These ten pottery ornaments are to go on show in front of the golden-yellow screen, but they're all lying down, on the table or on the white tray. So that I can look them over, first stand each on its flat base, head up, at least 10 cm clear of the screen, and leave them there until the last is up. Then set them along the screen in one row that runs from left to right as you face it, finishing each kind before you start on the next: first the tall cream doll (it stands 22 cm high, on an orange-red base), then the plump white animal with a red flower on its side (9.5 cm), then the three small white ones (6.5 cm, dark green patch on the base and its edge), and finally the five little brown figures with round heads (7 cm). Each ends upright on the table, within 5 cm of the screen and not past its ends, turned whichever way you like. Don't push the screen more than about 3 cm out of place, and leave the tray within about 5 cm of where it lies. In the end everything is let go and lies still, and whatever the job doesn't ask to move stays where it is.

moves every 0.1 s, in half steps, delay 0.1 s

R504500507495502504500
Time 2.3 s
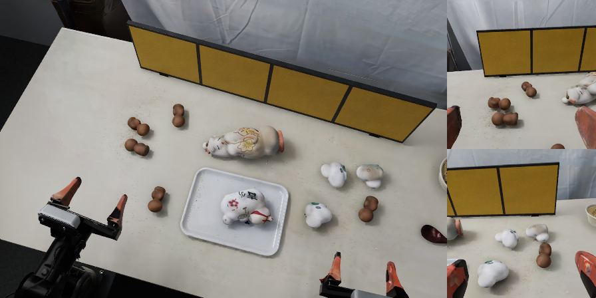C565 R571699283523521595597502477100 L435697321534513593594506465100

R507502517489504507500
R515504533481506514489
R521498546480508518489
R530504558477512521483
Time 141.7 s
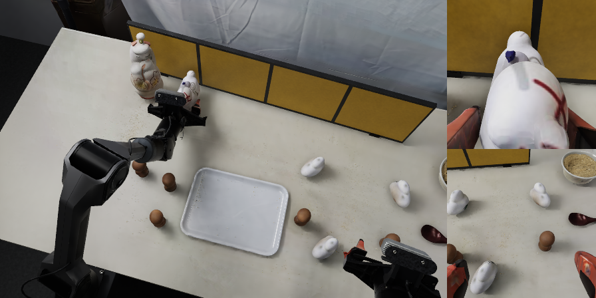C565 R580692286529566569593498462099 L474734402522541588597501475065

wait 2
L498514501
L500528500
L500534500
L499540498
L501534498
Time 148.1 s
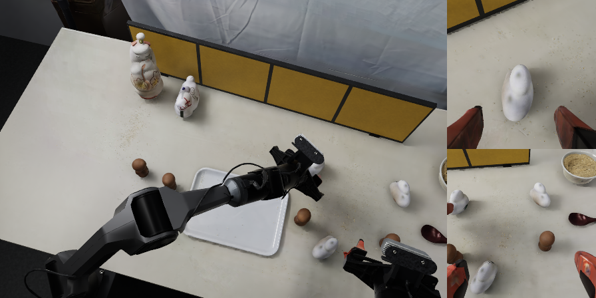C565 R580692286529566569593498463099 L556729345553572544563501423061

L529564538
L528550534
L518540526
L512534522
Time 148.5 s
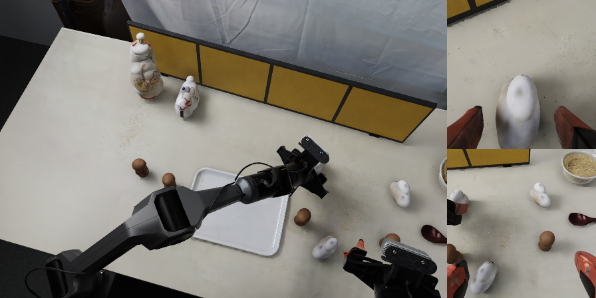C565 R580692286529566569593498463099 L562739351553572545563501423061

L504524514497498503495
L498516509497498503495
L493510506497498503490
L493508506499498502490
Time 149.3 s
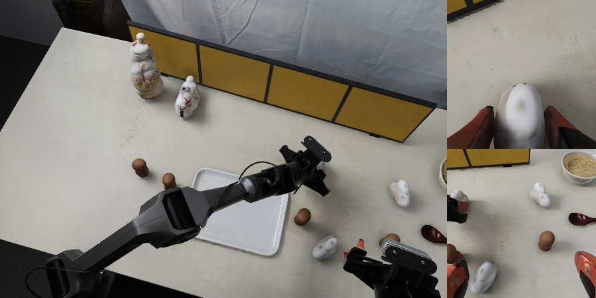C565 R580692286529566569593498463099 L564742353553572545563501423041

L496504501498498501490
L498504499498500501495
L498504499498500501495
L498504501499500502495
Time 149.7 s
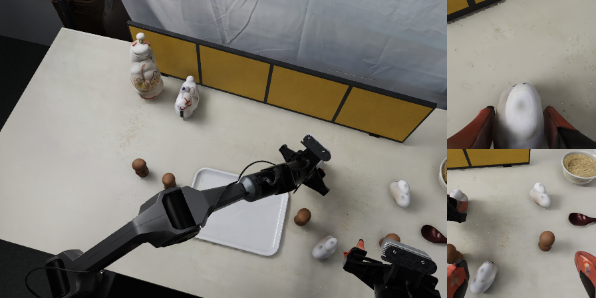C565 R580692286529566569593498463099 L563742353553572545564501423040

L498504499501500502505
L498504499
L498504499
L498504499
L498504499
L498504499
L498504499
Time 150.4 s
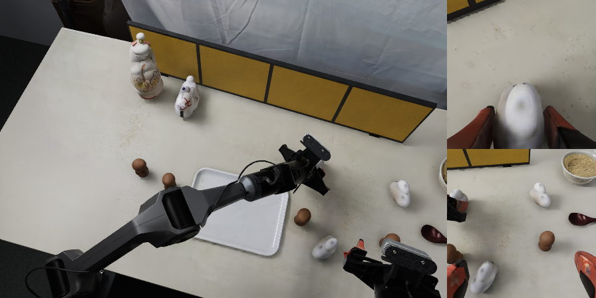C565 R580692286529566569593498463099 L563742353553572544564501423040

L499504498
hold
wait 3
L501474502
L499446504
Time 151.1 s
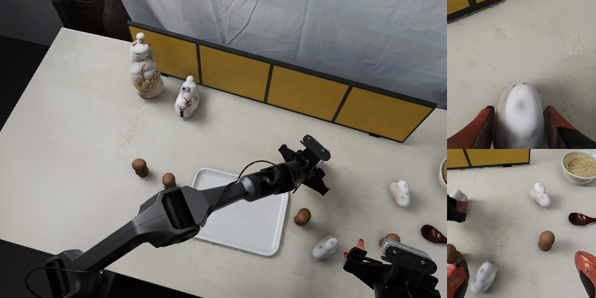C565 R580692286529566569593498463099 L563742353552572545564501423040

L473428536498488501500
L452410569498476499500
L430414602500464494500
L415424623502456491500
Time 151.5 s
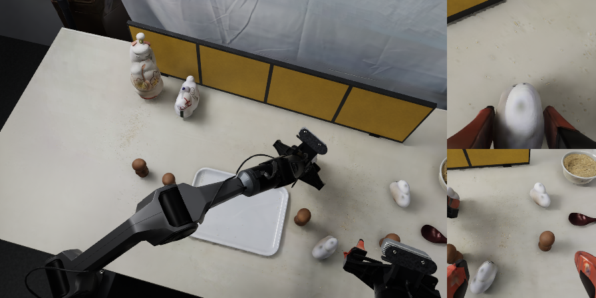C565 R580692286529566569593498463099 L558740355546577545567504426040

L404444626504454491500
L394460622504454493500
L388470613506454492500
L387470610506454492500
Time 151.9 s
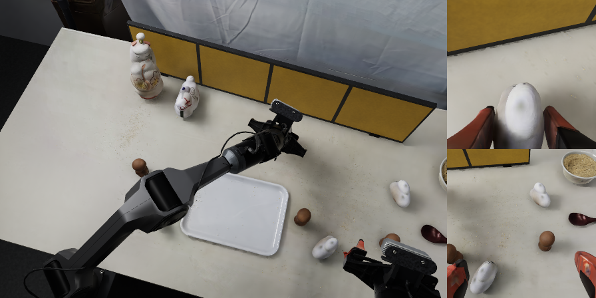C565 R580692286529566569593498463099 L542734374533577555583503445040

L385470604508454492500
L384468600510456491500
L384472590511458493500
L388478584512460492500
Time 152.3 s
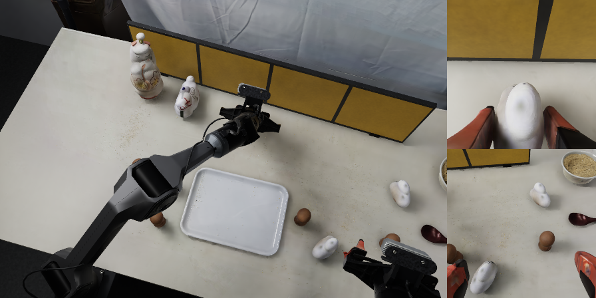C565 R580692286529566569593498463099 L522736390517576562595504469040

L421490561511472493500
L455504541510482491500
L487502522508494492500
L506500515508500492500
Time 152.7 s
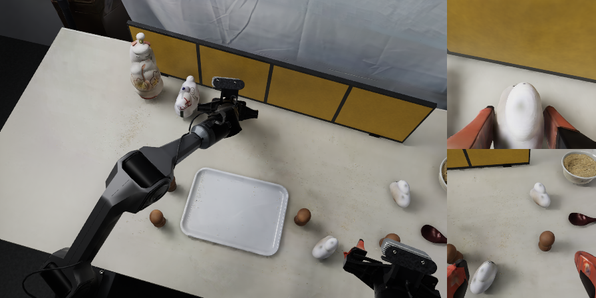C565 R580692286529566569593498463099 L505738400504575567599505489040

L513500511507504494500
L515498508505504495500
L517496508505504495500
L516498506505504495500
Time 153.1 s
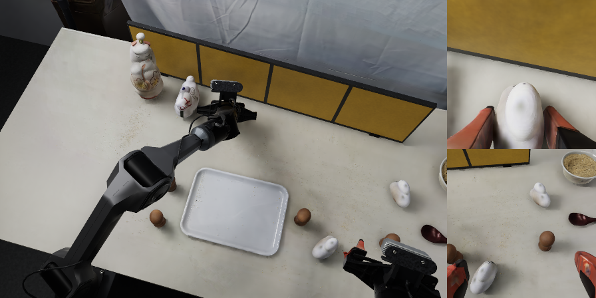C565 R580692286529566569593498463099 L504742400504574568599504490040

L514500506505504495500
L514502505503502495500
L511502503
L511502503
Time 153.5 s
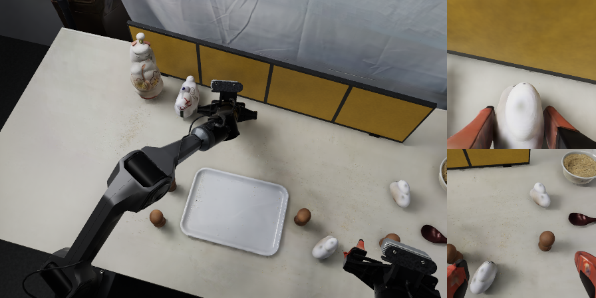C565 R580692286529566569593498463099 L505742401504573569599504490040

L509502504501504496532
L509500504501504496532
L511498503501504496520
L514490505503502495500
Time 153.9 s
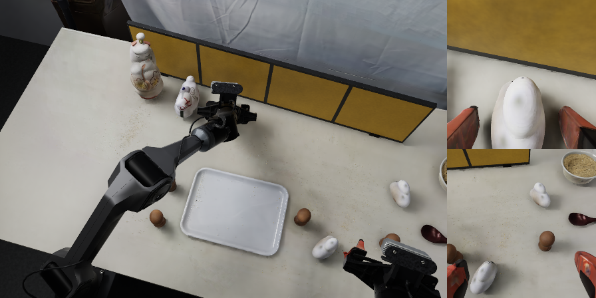C565 R580692286529566569593498463099 L505743401504573568599504490068

L512488505
L509488504
L507490504
L505492503
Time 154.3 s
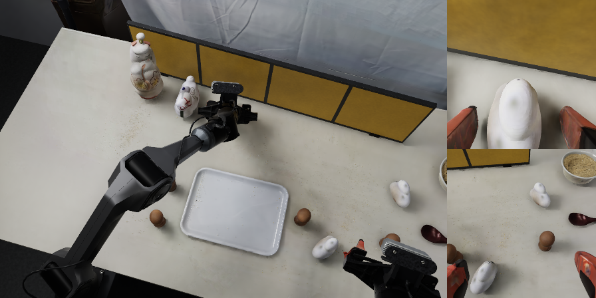C565 R580692286529566569593498463099 L505743401506573568599503489070

L502494501
L501496502
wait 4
R506498498500502500500 L500466494
R511496495502506499500 L501432489502500501500
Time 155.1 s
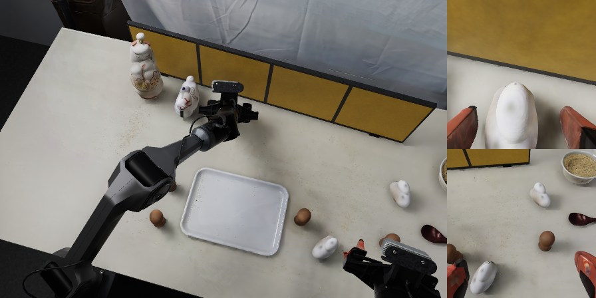C565 R580692286529566569593498462099 L506742401506572569599502489070

R521494492501510498500 L519398464502506501500
R524492489504514499500 L538376442502510501500
R532488487506518498500 L572396406501520502500
R535484484507520496500 L595424383499526502500
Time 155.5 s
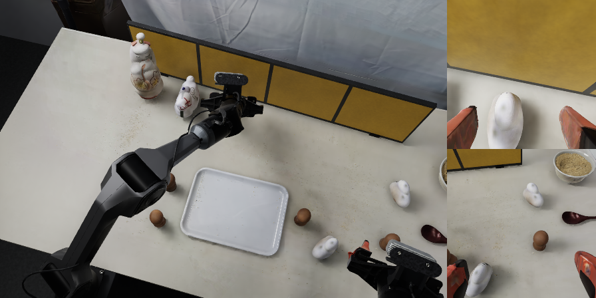C565 R583692285532566568591498459099 L508729398508571570599501487070

R535484484507520496500 L605452368499528502500
R535482482509520495500 L603470360497530505500
R535482482507520496500 L594482356497528505495
R533482483507520496500 L586488352497528505495
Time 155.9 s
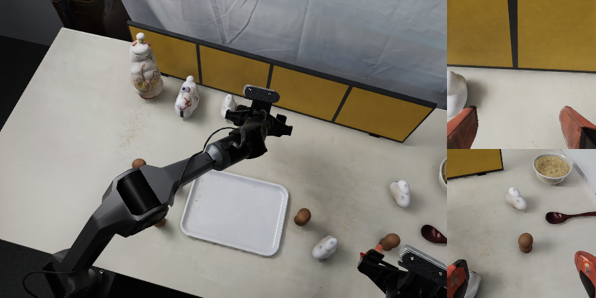C565 R589690281542564565585498448099 L529716376522570568595501469070

R529484484507518496500 L577496348497528505494
R529482484509518495500 L572502346499528504500
R528482482507518494500 L563512342499528502500
R526484482507516494500 L556516340499528504500
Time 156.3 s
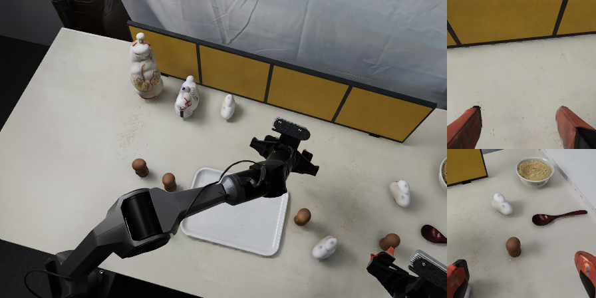C565 R593689279548562562580498440099 L544715351533571563588501453064

R522486484507516496500 L548522340501530504500
R522486484505516496500 L545526338501530502500
R519488486505514496500 L534530335500530500500
R519488486505512496500 L528534335500532500500
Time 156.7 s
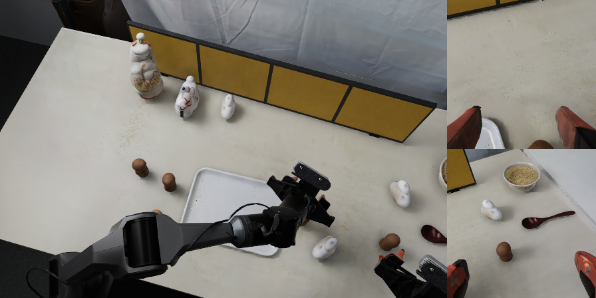C565 R595687277553560560576499435099 L552718327541571557580502440063

R519488486505512495500 L518532344500530500500
R517488487503510495500 L511530356500528500500
R512488491503508497500 L503522389500522500500
R512490491503508497500 L498518418501516502500
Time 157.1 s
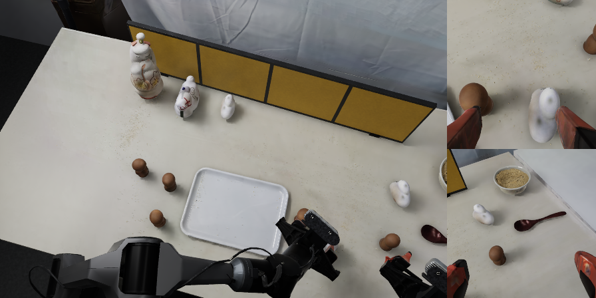C565 R598687274558558557571498430099 L556724298551572548567501426063

R509490494503506497500 L496510455501510502500
R507490496503504497500 L494504485
R505492496 L492502500
R505492496 L492500502
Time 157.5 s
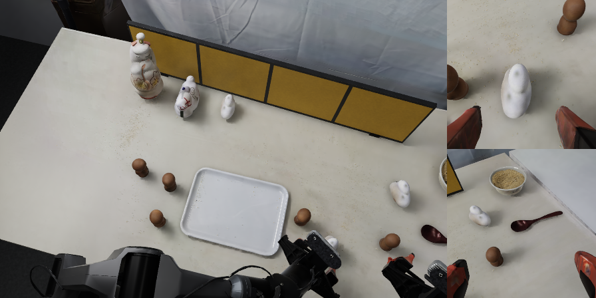C565 R599686274559558556570499428099 L557726289554572544563501422063

R504492499 L495500504
R502492499 L495500504
R502494501 L497500503
R502494499 L496500501
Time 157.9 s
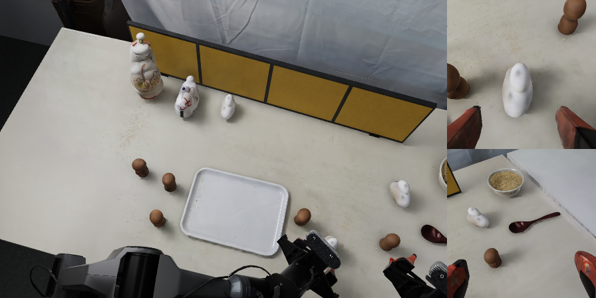C565 R599686273560557556569498428099 L556726290553572544563501422063

R502496499
hold
hold
hold
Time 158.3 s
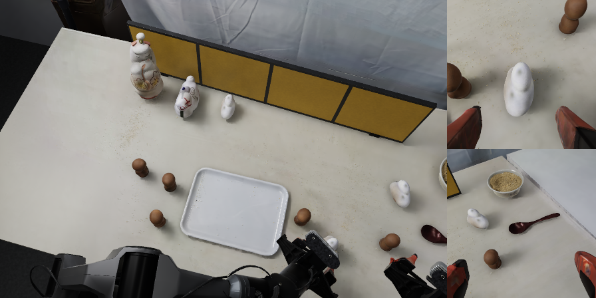C565 R599686273560557556569498428099 L556726290553572545563502422063

hold
L511528511500496500500
L523554523500494500500
L534570532500494500500
L538574539501494502500
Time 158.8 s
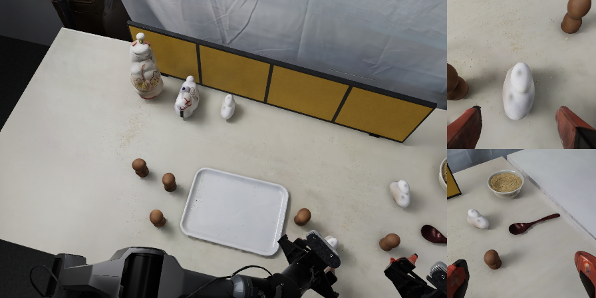C565 R599685273560557556569498428099 L557730291553572545564502423063

L535560538
L534548534500496500500
L530536525
L525528522
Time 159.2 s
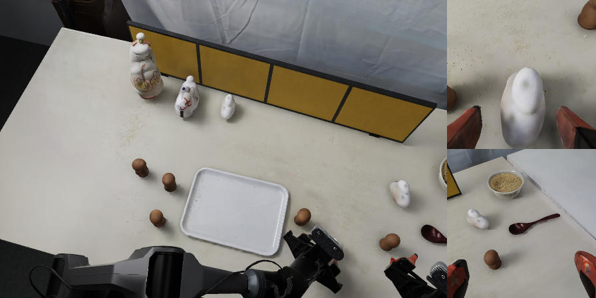C565 R599685273560557556569498428099 L562740296551572547566502425063

L516518514500500500495
L509512510500500500495
L505506505500500500490
L505506503498500501490
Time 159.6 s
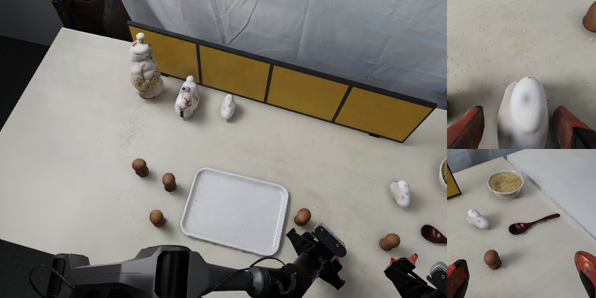C565 R599685273560557556569498428099 L564742298551572547566502425059

L503506503500500500490
L503506503500500500490
L501506504498498501490
L501504504500498500490
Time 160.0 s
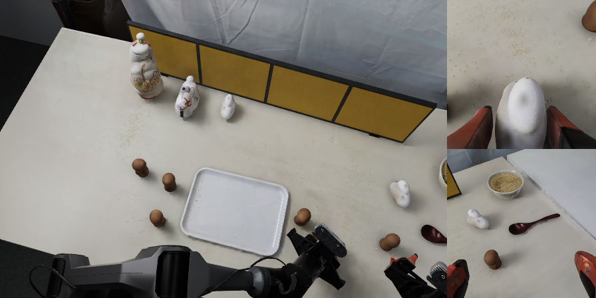C565 R599685273560557556569498428099 L565742298551572547566502425042

L501502504500498500490
L499502502500498500495
L498502501501500502495
L498502501501500502495
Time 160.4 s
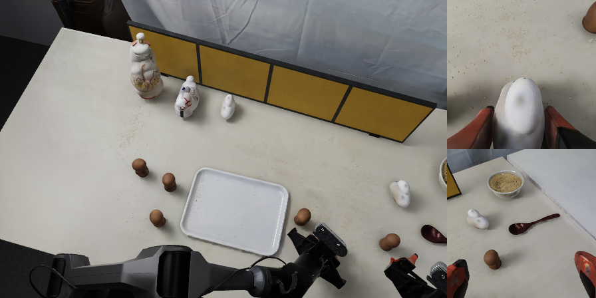C565 R599685273560557556569498428099 L565742298551572547566502425040

L498502501500500500505
hold
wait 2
L499468504
L500436508
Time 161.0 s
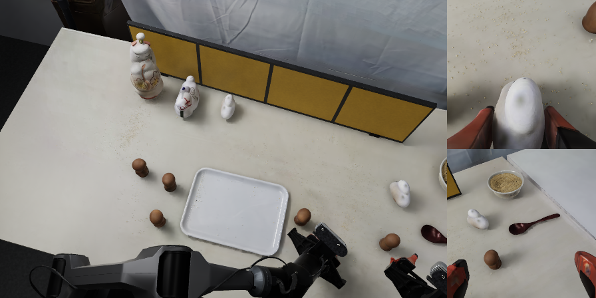C565 R599685273560557556569498428099 L565742298551572547566502425040

L501402541502492499500
L506370575503486497500
L499368612503480495500
L491382633503478497500
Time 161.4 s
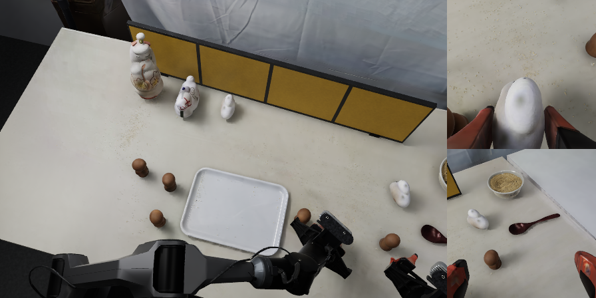C565 R599685273560557556569498428099 L566731305549572549569502428040

L477402643501476498500
L470412643502476499500
L460432643500478500500
L454448643498478501500
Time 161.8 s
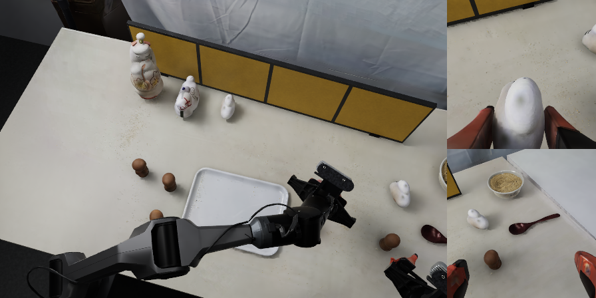C565 R599685273560557556569498428099 L563715330542571557579502439040

L444470644498478501500
L439484643500478500500
L435504640500478500500
L432516637500480500500
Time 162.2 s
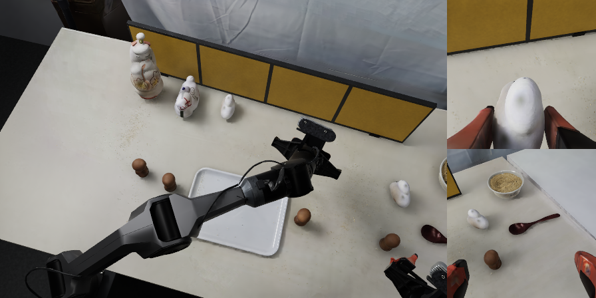C565 R599685273560557556569498428099 L553712354533572561587502451040

L429534629502480499500
L430542625501482498500
L428554617503482497500
L423562614503482497500
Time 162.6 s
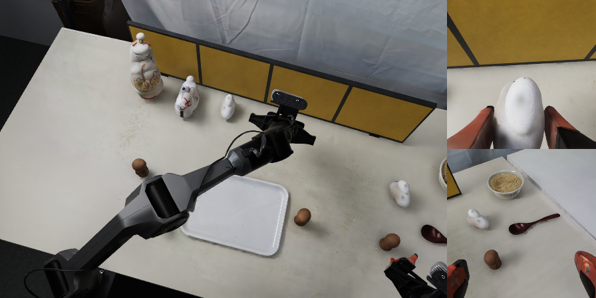C565 R599685273560557556569498428099 L540719376523573564593503463040

L422568602503482497500
L424568593501484498500
L450560561503490497500
L475552536
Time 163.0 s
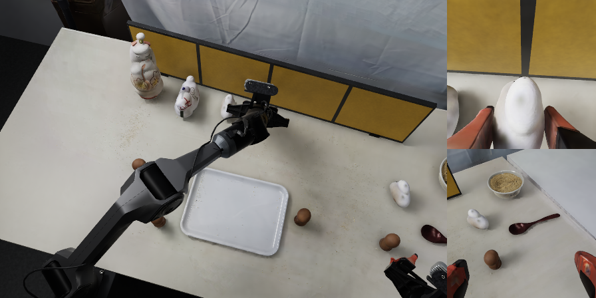C565 R599685273560557556569498428099 L527731391516574566596503473040

L497536513
L511520501503504495500
L514510498503504497500
L514506498503504497500
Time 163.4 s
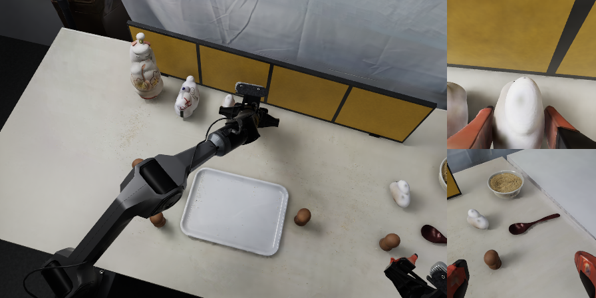C565 R599685273560557556569498428099 L522740396514574566597502477040

L512508499503504497500
L512508497503504497500
L514506496504504499500
L514504496
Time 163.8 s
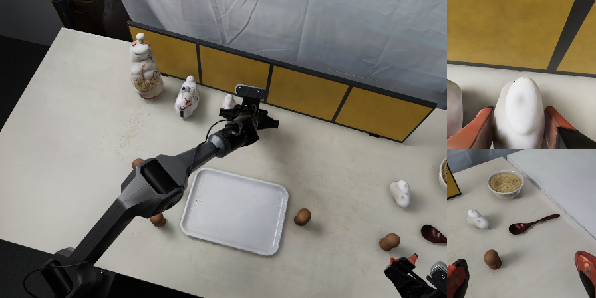C565 R599685273560557556569498428099 L522742396515574566597502477040

L512500497
L512500497
L511500495502504499518
L511500495502504499518
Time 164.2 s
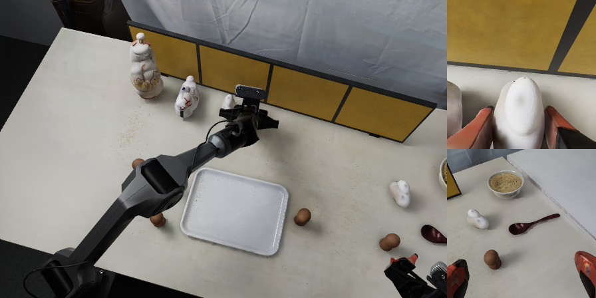C565 R599685273560557556569498428099 L522743396514573567597502477043

L511498495502504499511
L511498495
L509498495
L507500496
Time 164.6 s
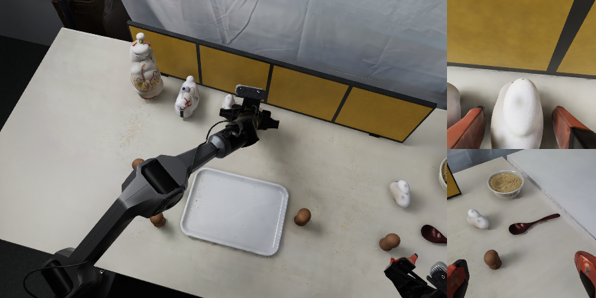C565 R599685273560557556569498428099 L522743396515572567597502476057

L505500496
hold
hold
hold
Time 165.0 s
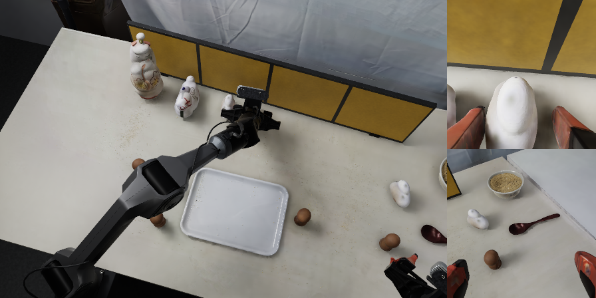C565 R599685273560557556569498428099 L523742396516572567597502475057

hold
R503500512494494502500 L493472483
R506500521488490503500 L489444466
R512504536481482505495 L462402461
R515512546473476507495 L443366466503498495500
R517520555469468508495 L411356479503494497500
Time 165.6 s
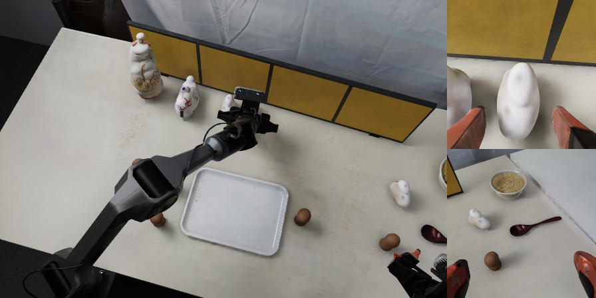C565 R601684276557560556572495431096 L520735390515573566597503475057

R519522561470464510495 L390362491501492498500
R518528566470462510495 L367378493498490499500
R520530567472462510495 L356390489496488501500
R522536566472462512495 L351400478496488501500
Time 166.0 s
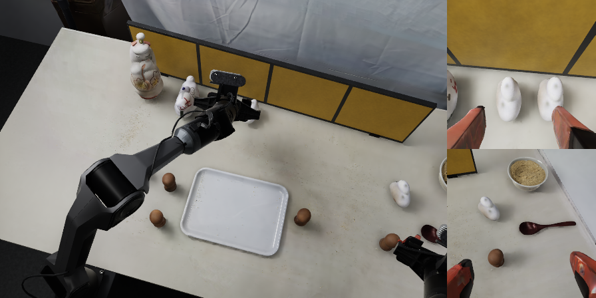C565 R605686286544571555584488448089 L504713387515572568597502477057

R521540569474460511495 L351406470496490501500
R519548571476458513495 L350414458496490501500
R519554571478458512495 L349422448498492501500
R518558574480458512495 L349432433498492501500
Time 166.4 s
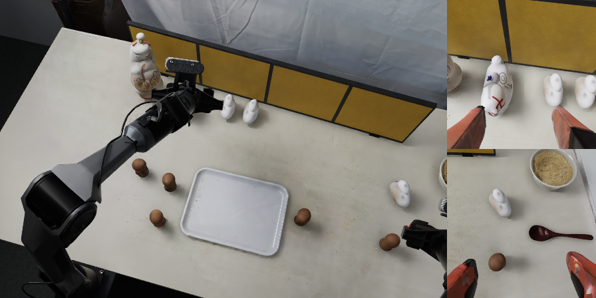C565 R610692298528580552594488468082 L480697383511572568598502482057

R518562574483456513495 L351440425498492499500
R515568571485456512495 L356452413498492499500
R510570568487456514495 L362460403499494498500
R507574564491458513495 L368476389499494498500
